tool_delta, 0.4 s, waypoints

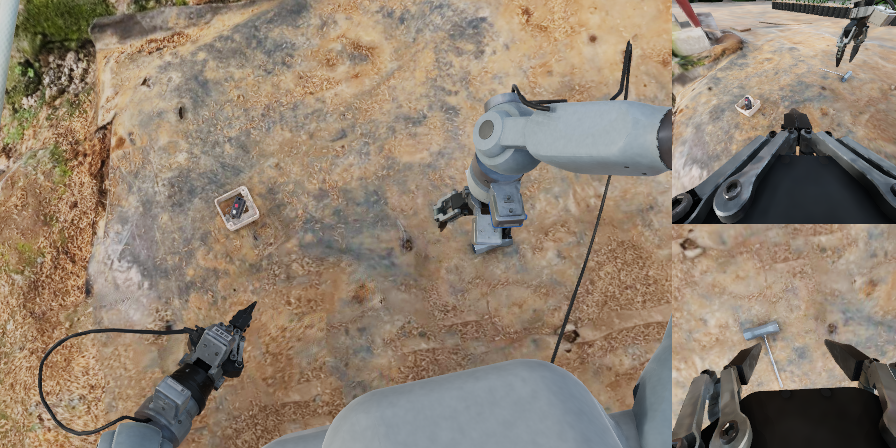R 218 1368 288, -6 98 -20, -100 -8 -5, 88. L -127 1288 149, 47 48 74, 84 0 -54, 0. Camera 1447, 0 98 21, 100 0 0

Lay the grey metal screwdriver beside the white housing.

R503450509515508474501
